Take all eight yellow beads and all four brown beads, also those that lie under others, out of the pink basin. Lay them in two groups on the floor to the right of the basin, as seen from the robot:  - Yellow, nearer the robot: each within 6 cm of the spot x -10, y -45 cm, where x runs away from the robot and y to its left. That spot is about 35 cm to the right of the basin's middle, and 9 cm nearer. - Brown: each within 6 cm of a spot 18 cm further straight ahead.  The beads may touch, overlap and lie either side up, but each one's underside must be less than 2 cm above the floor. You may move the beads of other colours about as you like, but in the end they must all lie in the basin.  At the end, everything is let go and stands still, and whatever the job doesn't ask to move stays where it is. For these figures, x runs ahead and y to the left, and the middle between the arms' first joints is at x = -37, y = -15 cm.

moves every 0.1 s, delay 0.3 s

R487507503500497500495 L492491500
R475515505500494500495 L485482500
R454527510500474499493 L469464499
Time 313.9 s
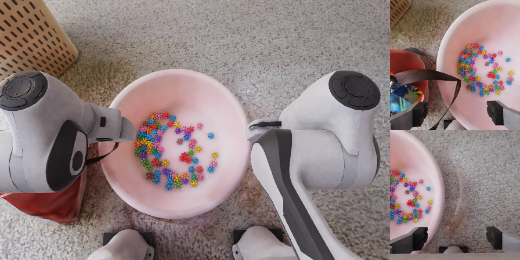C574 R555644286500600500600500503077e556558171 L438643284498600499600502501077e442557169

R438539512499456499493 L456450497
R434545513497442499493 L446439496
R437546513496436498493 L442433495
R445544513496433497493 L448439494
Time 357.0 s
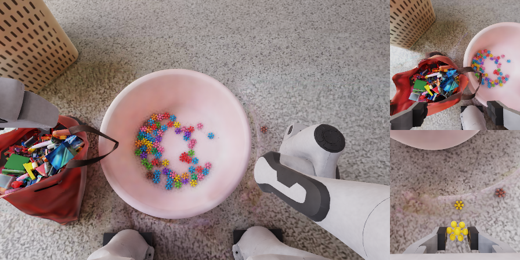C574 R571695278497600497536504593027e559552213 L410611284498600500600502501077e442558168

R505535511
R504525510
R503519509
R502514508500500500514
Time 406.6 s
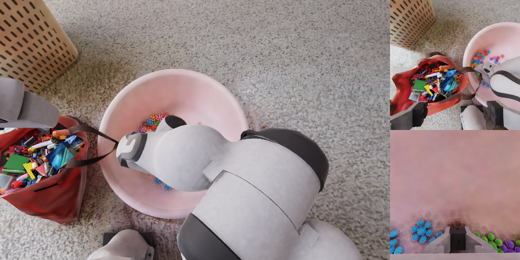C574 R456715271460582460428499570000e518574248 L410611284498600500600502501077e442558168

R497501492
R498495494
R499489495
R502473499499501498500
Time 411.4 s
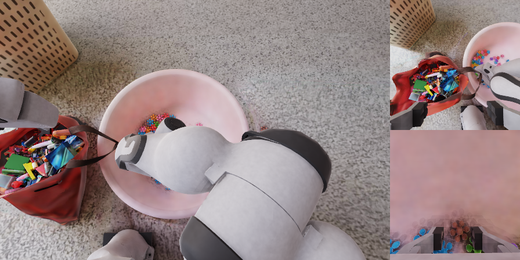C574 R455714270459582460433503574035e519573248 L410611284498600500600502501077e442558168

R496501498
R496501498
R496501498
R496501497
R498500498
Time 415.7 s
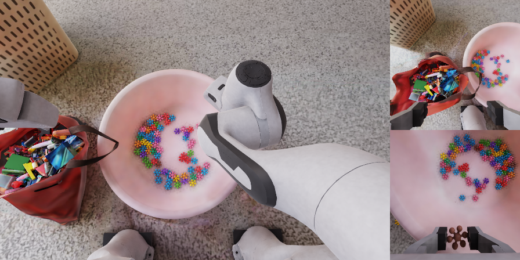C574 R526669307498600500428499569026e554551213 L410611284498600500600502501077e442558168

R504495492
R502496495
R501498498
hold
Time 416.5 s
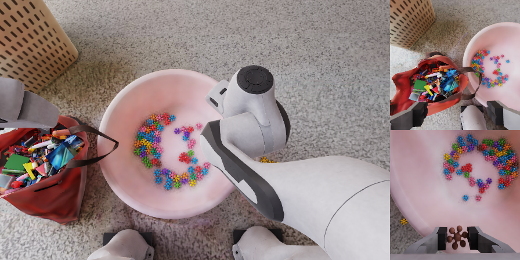C574 R528668304500600501429499570026e555551209 L410611284498600500600502501077e442558168

R499502502
R499502503
R500502503
R500502503
R510496507
R521490512499500499500
R544490522498500498500
R562492531497499498500
R574501537495498499500
R578510539494497499500
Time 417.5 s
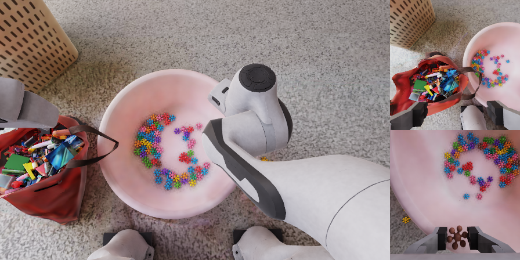C574 R530667305501600500429501571026e555551210 L410611284498600500600502501077e442558168

R572528539492497499500
R565543537492497499500
R551561532491496500500
R540574529492496502500
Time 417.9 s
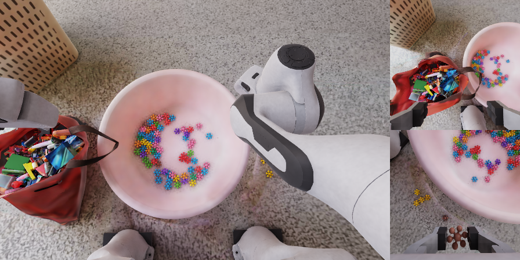C574 R552666313503600497430504571026e557552215 L410611284498600500600502501077e442558168

R527583526495497504500
R520588523497498506500
R513580518499498506500
R507571516500498506500
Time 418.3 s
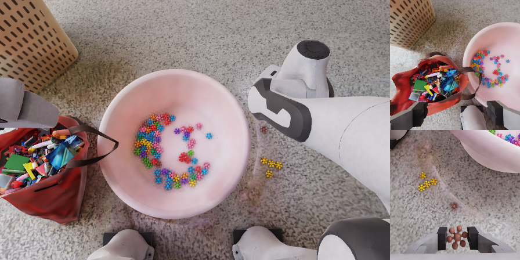C574 R568682320504599488429511569026e556557234 L410611284498600500600502501077e442558168

R503554514502499505500
R501540513503499504500
R501525512503499503500
R501516511503499503500
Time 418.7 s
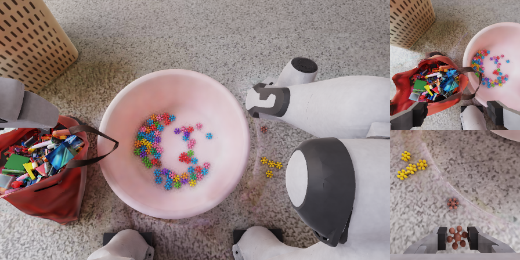C574 R573708322500599483428511568026e555568255 L410611284498600500600502501077e442558168

R500509510503499503500
R500506510504499502500
R501504509504499502514
R501502508504499502508
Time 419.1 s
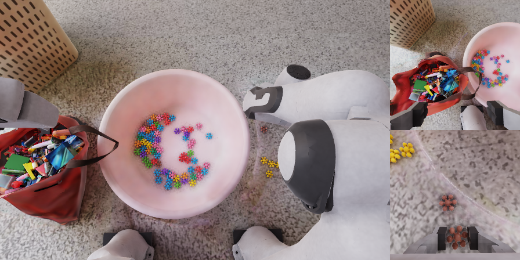C574 R573715323499599483428511568026e556573261 L410611284498600500600502501077e442558168

R501491507503499502500
R501480507503500502495
R499457506505505501505
R497435503506511500500
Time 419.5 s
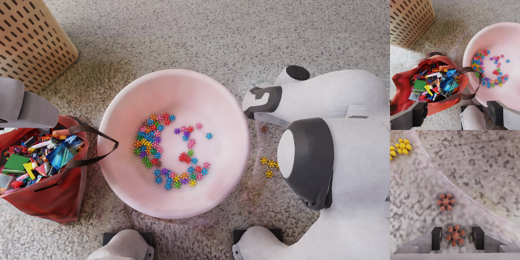C574 R573716323499599484427510568034e556574262 L410611284498600500600502501077e442558168

R491412497508523498500
R483397488509532495500
R472399477509538492500
R471422473507531494500
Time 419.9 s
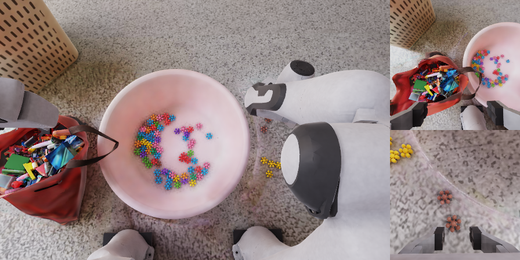C574 R574706327498599488434508575033e556569254 L410611284498600500600502501077e442558168

R467433468506532494500
R475454472505525495500
R470461470503529492500
R472469472502525492500
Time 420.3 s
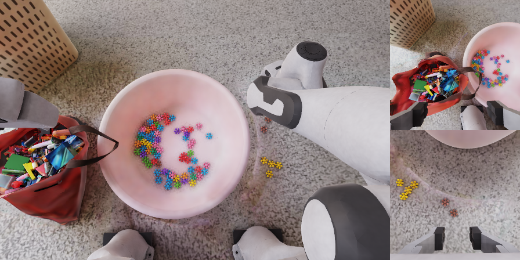C574 R568682325504600494462507592033e555558237 L410611284498600500600502501077e442558168

R462467467501531489500
R465471471502526491500
R455475465501532488500
R462482468500526490500
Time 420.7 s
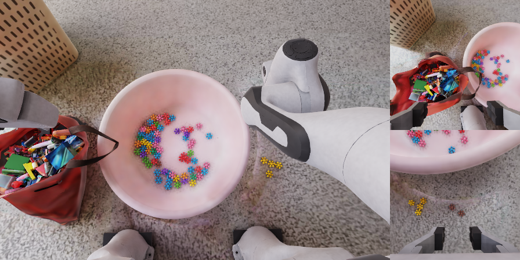C574 R560671317514599493495508600033e556553223 L410611284498600500600502501077e442558168

R452486461499532486500
R463490468499525489500
R451497461497532486500
R441501455495539485500
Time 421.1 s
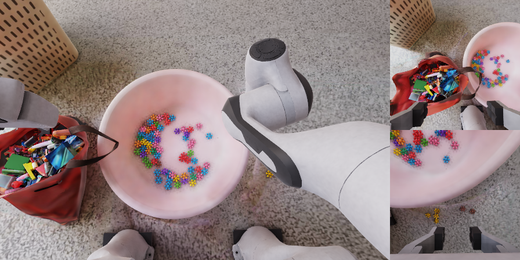C574 R549665310523596487523507597033e555552217 L410611284498600500600502501077e442558168

R429512449492545485500
R420522448490546487500
R420537453488541491500
R424549457488536493500
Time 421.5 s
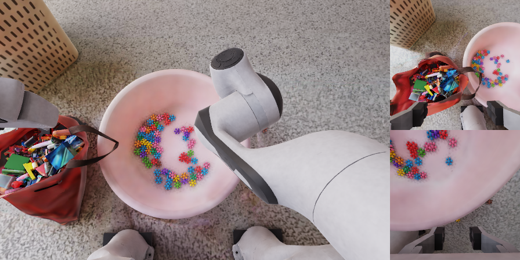C574 R536665297532591475557503582033e552552216 L410611284498600500600502501077e442558168

R430560461490523497500
R434567464493513499500
R442566470496506501500
R449561474498504502500
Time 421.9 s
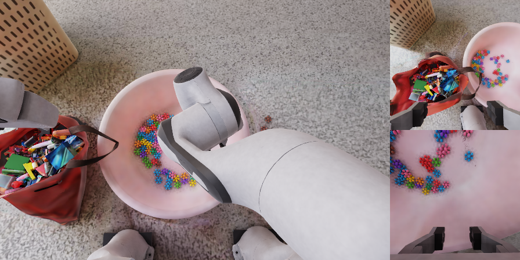C574 R514674281528585455585500553033e545554223 L410611284498600500600502501077e442558168

R461547482499503503500
R470535489499503503500
R480519496499503503500
R485509500500503503500
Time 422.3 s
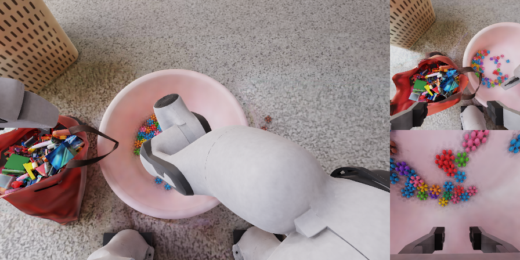C574 R500693270527582450588500547033e535559234 L410611284498600500600502501077e442558168

R488502502500503503500
R489500501500503503500
R490500501500503503500
R491500500500503503500
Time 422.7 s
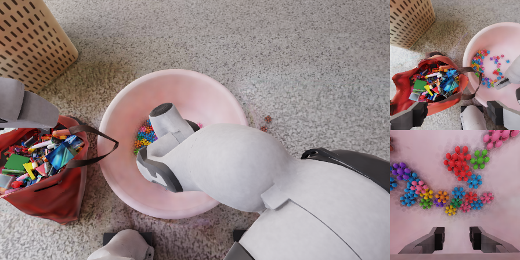C574 R496700268527582449588500547033e531562239 L410611284498600500600502501077e442558168

R492501500
R495501500
R498501500
hold
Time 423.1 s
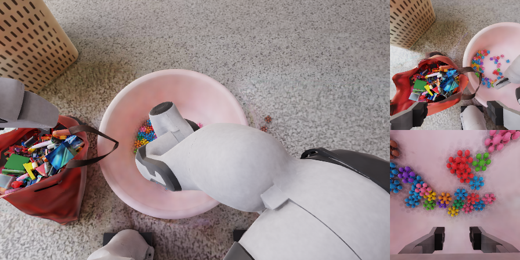C574 R494700268525582448589502545033e531563239 L410611284498600500600502501077e442558168

hold
hold
hold
hold
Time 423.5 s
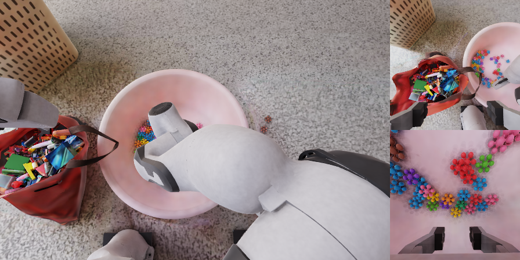C574 R493700268523582448590502544033e530563239 L410611284498600500600502501077e442558168

hold
hold
R502509495
R503518490
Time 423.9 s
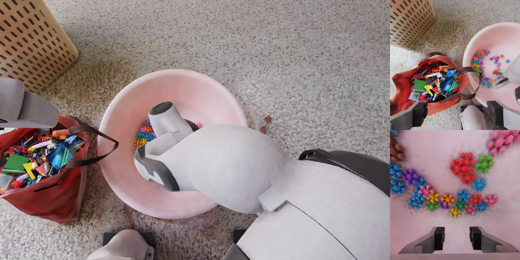C574 R493700268523582448590503544033e530563239 L410611284498600500600502501077e442558168

R506527484
R509534478
R510531478
R509526480
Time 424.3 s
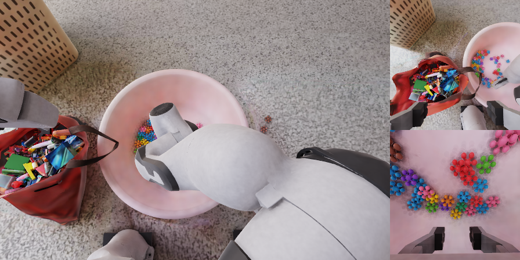C574 R494702268523583449590503544033e529564240 L410611284498600500600502501077e442558168

R507518484
R505512488
R504507490
R503505491
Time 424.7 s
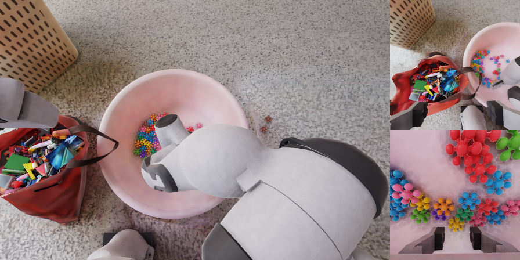C574 R496712262523582448590503544033e526567244 L410611284498600500600502501077e442558168

R503505491
R504505491
R504505491
R504505492
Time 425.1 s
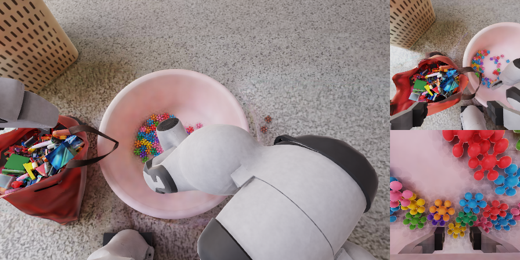C574 R496714261523582448590503544033e525568245 L410611284498600500600502501077e442558168

R504504492
R504504493
R504504493
R504503493
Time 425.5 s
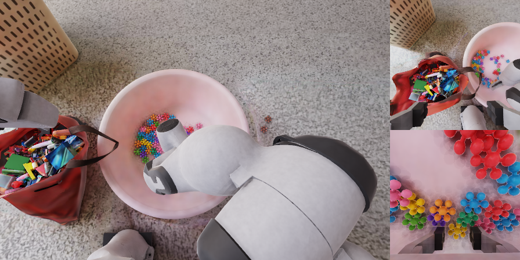C574 R496714261523583448590503544033e525568245 L410611284498600500600502501077e442558168

R504503493
R504503493
R504503493
R504503493
R504503493
R504503493
R504503493
R504503493499499500506
R505503494499499500506
R505503494499499500516
R507502495499500500514
R508503496500500500525
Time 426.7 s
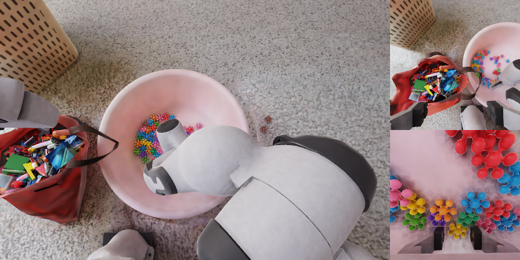C574 R496714260523583449589503545037e525568245 L410611284498600500600502501077e442558168

R509503496500500500517
R509503496500500500519
R509503496499500500509
R507495502499500499507
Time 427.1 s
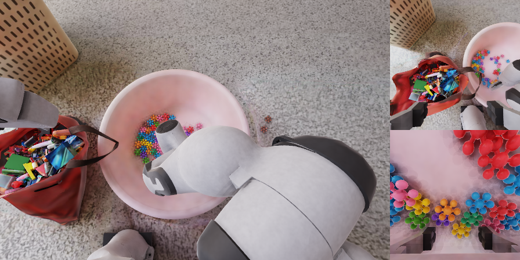C574 R496714260523583449589503545061e525568245 L410611284498600500600502501077e442558168

R505487507
R502477512
R498468518
R495465519500499500495
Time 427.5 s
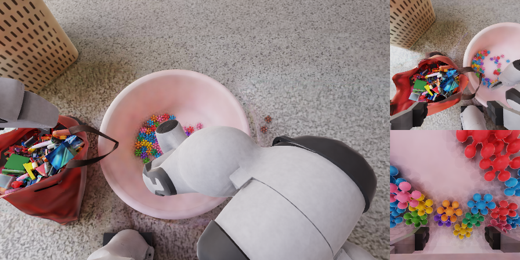C574 R496714260523583449589503545074e525568245 L410611284498600500600502501077e442558168

R494464519500499500495
R497470514500499500493
R500477509500499499493
R502483506500499499493
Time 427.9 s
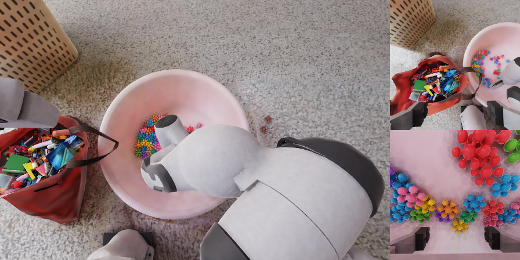C574 R495711263523582448590503544068e526567244 L410611284498600500600502501077e442558168

R503486505500499499493
R503486505500499499493
R503486505500499499495
R502487505
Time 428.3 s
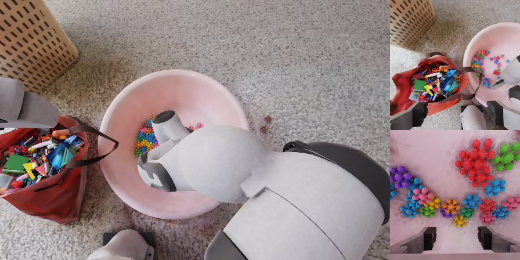C574 R494707265522583448589504545055e527565242 L410611284498600500600502501077e442558168

R502490505501499499495
R503494504501499499495
R503498502
R502502500
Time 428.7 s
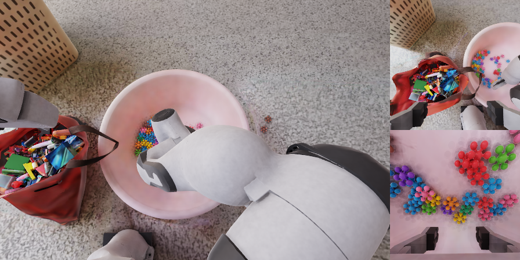C574 R494705265523582448589504545048e528565241 L410611284498600500600502501077e442558168

R501503499
R500503498
R500503498
R500503498
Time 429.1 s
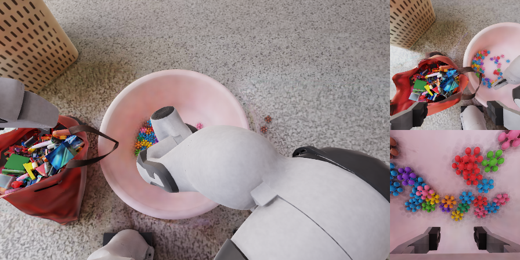C574 R494703266523583449589503546044e529564240 L410611284498600500600502501077e442558168

R500503498
R500503498
R499503499
R499503499
R498503500
R499502500
R499502501
R499501502
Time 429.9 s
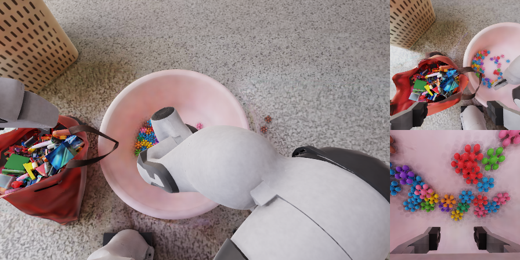C574 R495704266524582448589503545044e529564240 L410611284498600500600502501077e442558168

R498501502
R498501502
R503507497501503500495
R507514491501506498495
R510521485501506498495
R512526481500505499500
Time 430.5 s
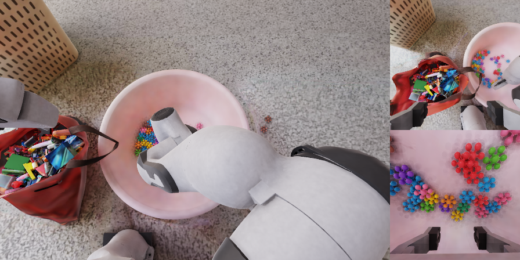C574 R494704266524582448589502545043e528564241 L410611284498600500600502501077e442558168

R510524482500503500500
R507520484
R503513487
R501508490
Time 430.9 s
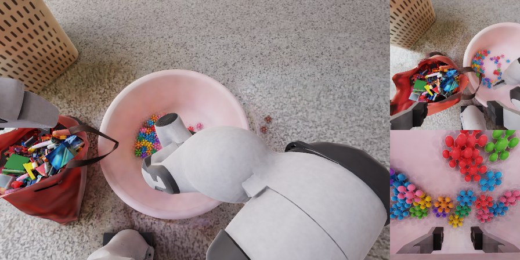C574 R497710263524583449591500542035e527566243 L410611284498600500600502501077e442558168

R500504492
R499503493
R499501494
R499500494
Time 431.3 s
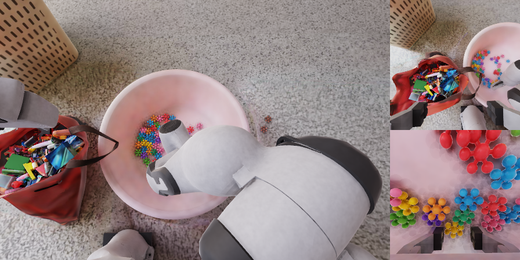C574 R499715260524582449591499542035e526568245 L410611284498600500600502501077e442558168

R499500495
R499500495
R499500495
R499499495
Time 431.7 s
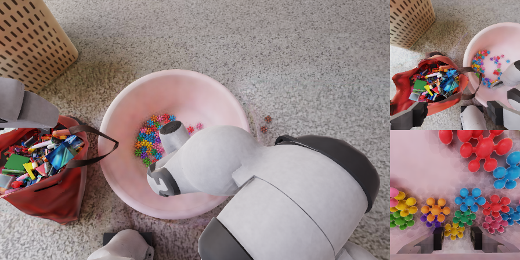C574 R499715260524583449591500542035e525568245 L410611284498600500600502501077e442558168

R499499496
R499498498
R499498498
R499498498
R500498499
